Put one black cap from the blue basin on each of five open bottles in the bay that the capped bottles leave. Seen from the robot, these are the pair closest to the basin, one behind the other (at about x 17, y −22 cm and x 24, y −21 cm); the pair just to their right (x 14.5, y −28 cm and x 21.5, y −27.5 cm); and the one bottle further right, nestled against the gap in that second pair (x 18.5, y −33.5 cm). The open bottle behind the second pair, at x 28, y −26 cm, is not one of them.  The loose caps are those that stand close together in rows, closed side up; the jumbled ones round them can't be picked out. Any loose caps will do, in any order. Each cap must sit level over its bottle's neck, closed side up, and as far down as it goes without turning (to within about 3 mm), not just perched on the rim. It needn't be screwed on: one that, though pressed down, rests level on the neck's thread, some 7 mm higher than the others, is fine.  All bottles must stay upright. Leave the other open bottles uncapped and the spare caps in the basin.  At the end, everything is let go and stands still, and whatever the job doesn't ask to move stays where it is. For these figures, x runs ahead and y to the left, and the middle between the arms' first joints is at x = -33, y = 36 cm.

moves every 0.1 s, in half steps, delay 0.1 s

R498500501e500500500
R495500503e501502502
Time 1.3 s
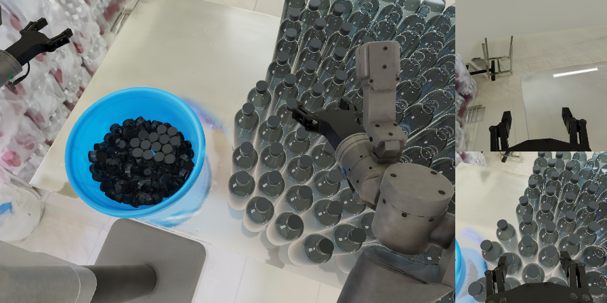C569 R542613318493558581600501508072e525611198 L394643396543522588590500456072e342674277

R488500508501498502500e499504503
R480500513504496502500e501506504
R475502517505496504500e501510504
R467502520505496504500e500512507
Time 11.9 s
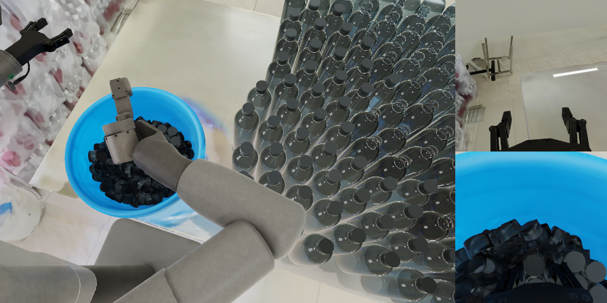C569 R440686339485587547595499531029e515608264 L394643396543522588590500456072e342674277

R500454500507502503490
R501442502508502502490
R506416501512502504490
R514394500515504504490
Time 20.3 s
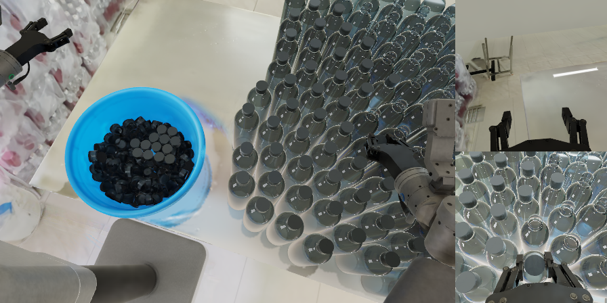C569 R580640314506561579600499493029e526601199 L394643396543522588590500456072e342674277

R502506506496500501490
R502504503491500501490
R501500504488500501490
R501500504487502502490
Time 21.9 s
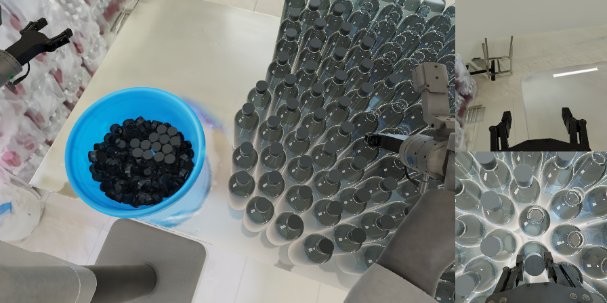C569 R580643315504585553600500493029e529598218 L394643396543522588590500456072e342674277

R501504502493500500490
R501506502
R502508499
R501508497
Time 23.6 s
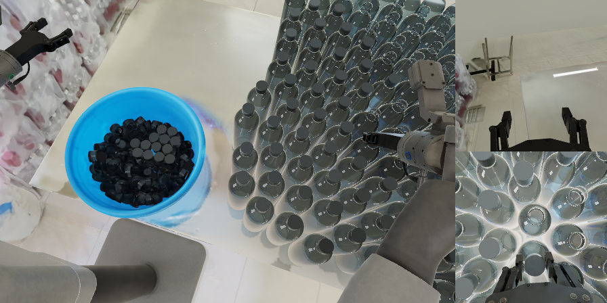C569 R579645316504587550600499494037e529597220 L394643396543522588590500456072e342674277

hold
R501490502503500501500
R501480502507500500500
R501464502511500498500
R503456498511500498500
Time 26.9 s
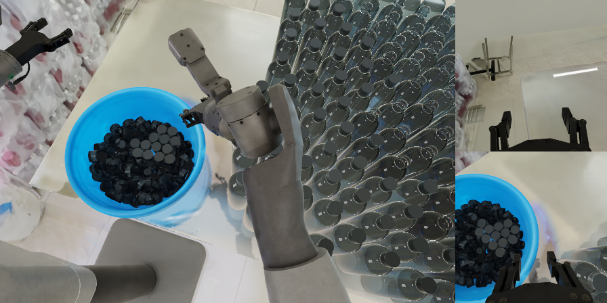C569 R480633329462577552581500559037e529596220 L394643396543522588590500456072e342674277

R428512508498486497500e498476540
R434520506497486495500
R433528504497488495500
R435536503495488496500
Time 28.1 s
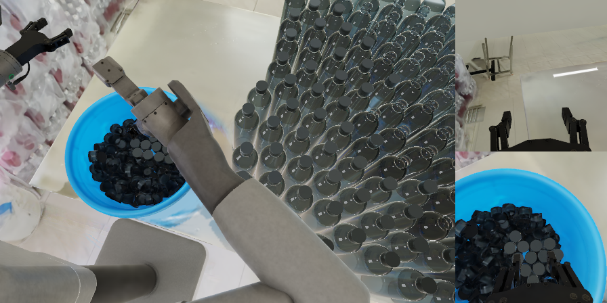C569 R448657330460583539569499573037e525593243 L394643396543522588590500456072e342674277

R470570491493496497500
R484546494e491496523
R489536498498500497500e492492520
R491534501
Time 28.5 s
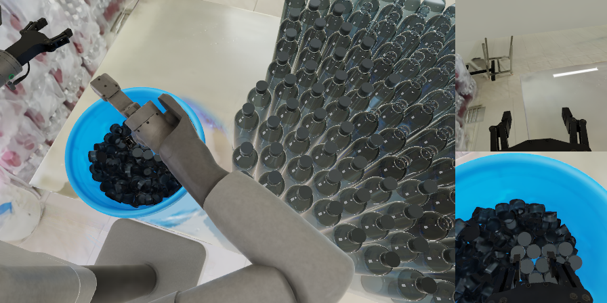C569 R443668329462585536568499574037e523595249 L394643396543522588590500456072e342674277

R486534497498500497500
R489532495
R492526498
R494522499497500499500
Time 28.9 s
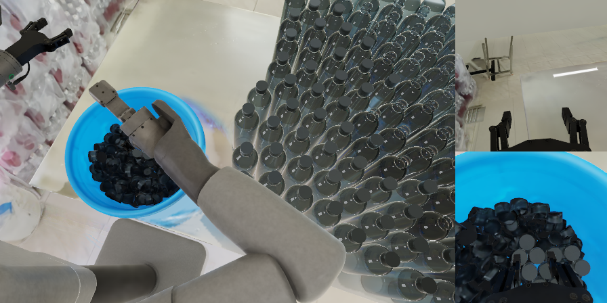C569 R440674329463586535567499574037e522596253 L394643396543522588590500456072e342674277

R497518499
R497514499
R497514499
R496516501499500498500
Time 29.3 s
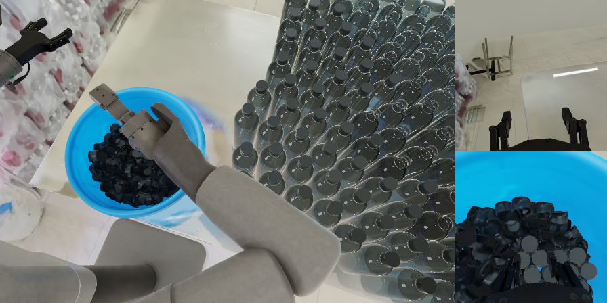C569 R439677328463586534567500574037e521597254 L394643396543522588590500456072e342674277

R497514499
R500508500
R503504501
hold
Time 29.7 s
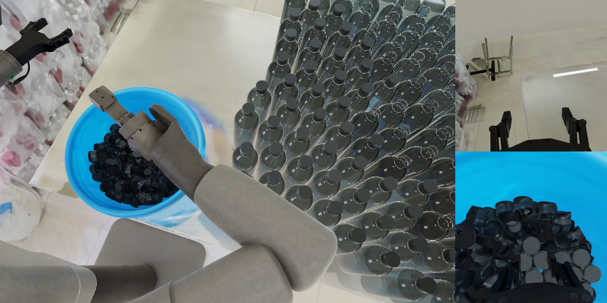C569 R439678328463587534567500574037e521598255 L394643396543522588590500456072e342674277

hold
R498506504
R493510504
R492510506
R493510504
R496506505
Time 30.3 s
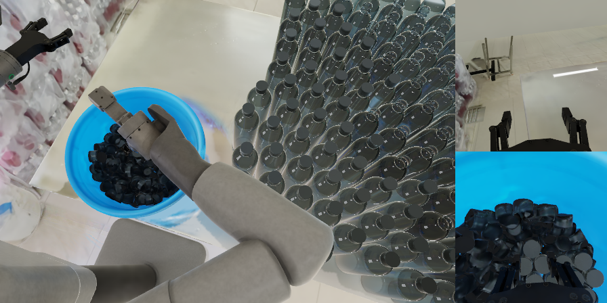C569 R437680330463587534567500574037e520599257 L394643396543522588590500456072e342674277

R495508503
R493508504
R492510506
R493510507
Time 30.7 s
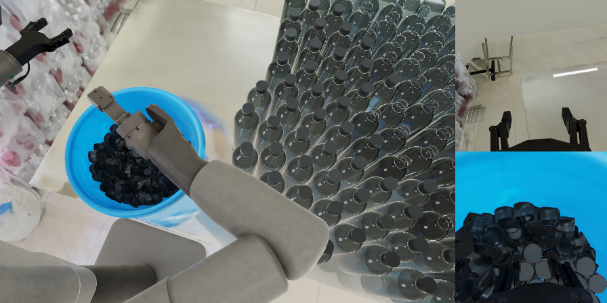C569 R436681330463587534567500574037e519599258 L394643396543522588590500456072e342674277

R493510507
R495508503
R498510501
R500512500
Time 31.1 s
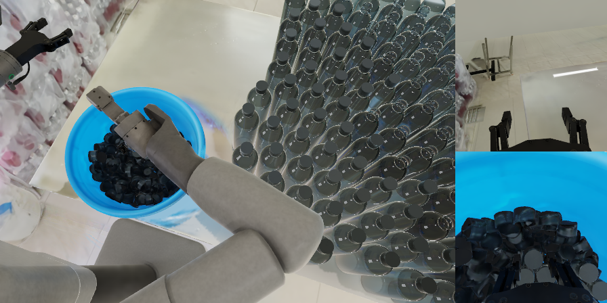C569 R435683331463587534567500574037e518600260 L394643396543522588590500456072e342674277

R501512502
R501514502
R502514499
R501512497
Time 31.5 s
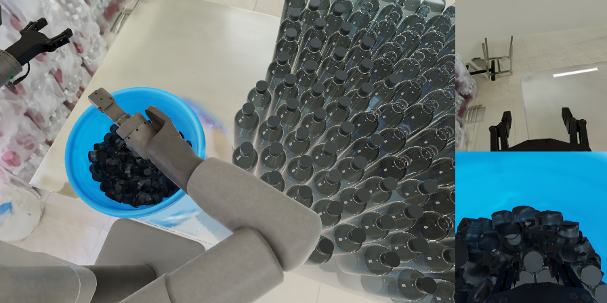C569 R435685331463587534567500574037e518601261 L394643396543522588590500456072e342674277

R500508500
R501506502
R503504501
hold
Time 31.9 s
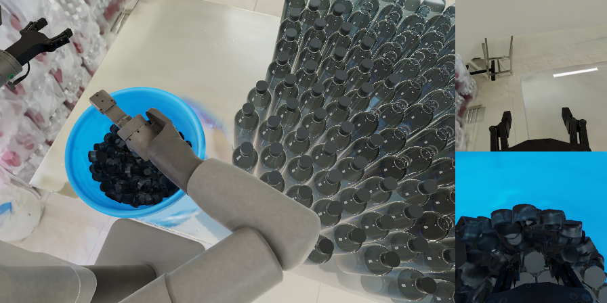C569 R435686331463587534567500574037e518602261 L394643396543522588590500456072e342674277

R500502500500500500478
R500502500500500500478
R501502502500500500484
R501500502500500500486
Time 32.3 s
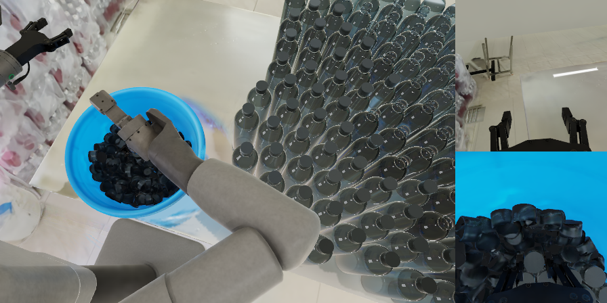C569 R435687331463587534567500574029e518602260 L394643396543522588590500456072e342674277

R502500499500500500486
R502500499500500500486
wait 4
R500478500501502502490
R500456500503504505490
R502418506510506508490
R506396506511510509490
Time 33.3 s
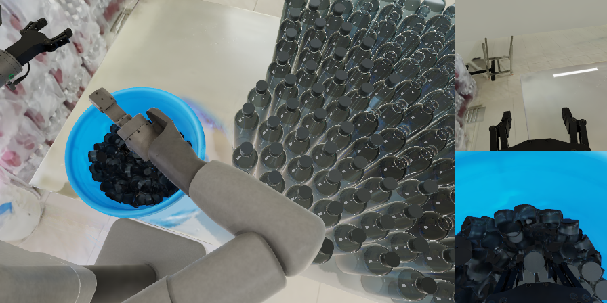C569 R435679330461585536569501572029e520600256 L394643396543522588590500456072e342674277

R522382507514512510490
R535382505514510510490
R551384504514512510490
R558386504514512510490
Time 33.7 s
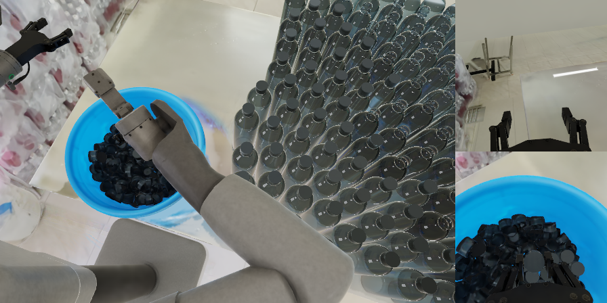C569 R441658330459579545574501567029e525595244 L394643396543522588590500456072e342674277

R569394499514514510490
R577400496514514507490
R575422493512514507490
R568440493511514505490
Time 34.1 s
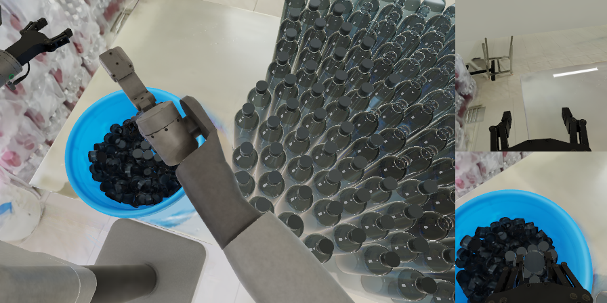C569 R454641329459574553580501561029e528594229 L394643396543522588590500456072e342674277

R567458489507512503490
R567464489507512503490
R567468489507514503490
R570476486506514501490
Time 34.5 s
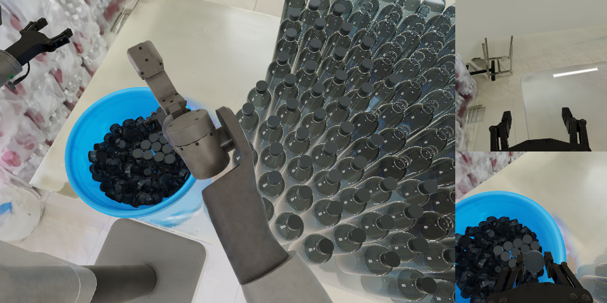C569 R469633327463570561585500552029e529596215 L394643396543522588590500456072e342674277

R571482484504512502490
R571486484504512502490
R574490484504514502490
R574494484503514501490
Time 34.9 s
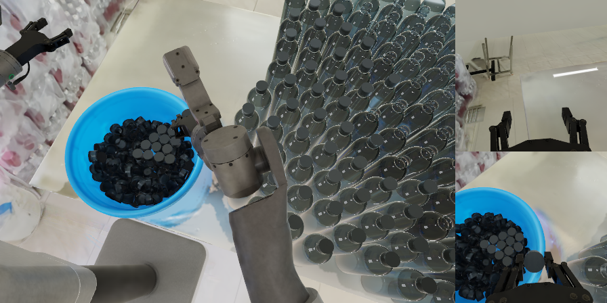C569 R483632323467568565589500545029e527599204 L394643396543522588590500456072e342674277

R574496484503514501490
R573496482503514501490
R574496481503514501490
R573496482503514501490
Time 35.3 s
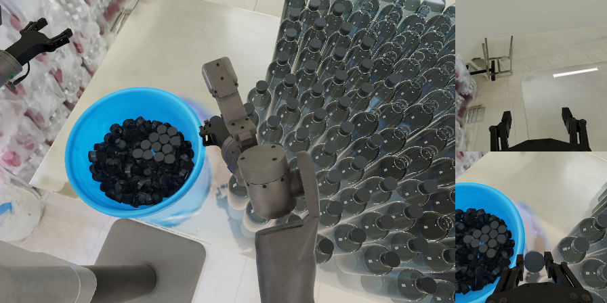C569 R496632319472568568593500538029e525602197 L394643396543522588590500456072e342674277

R573498482504514502490
R573498482504514502490
R574500481503514501490
R574498481503514501490
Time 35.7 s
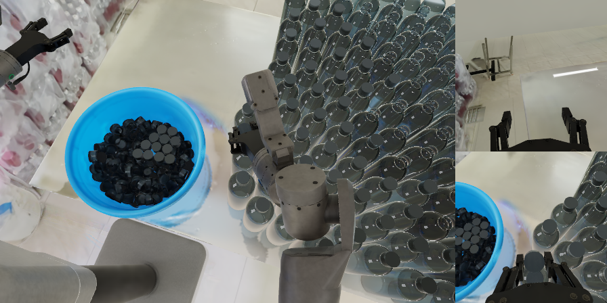C569 R512632315479567572596500528029e522605190 L394643396543522588590500456072e342674277

R574498481503514501490
R574498481503514501490
R574500481503514501490
R574500481502514499490
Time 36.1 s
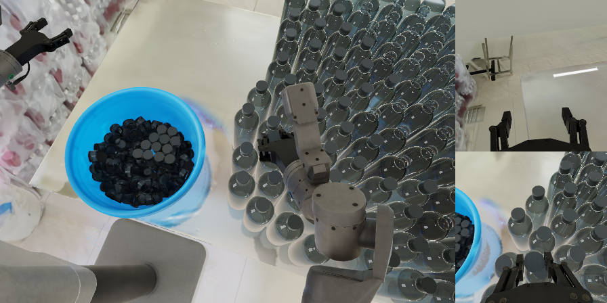C569 R526633311486566574598500519029e520606186 L394643396543522588590500456072e342674277

R573498480502512499490
R571498481503512501490
R576500480503514501490
R574500481503514501490
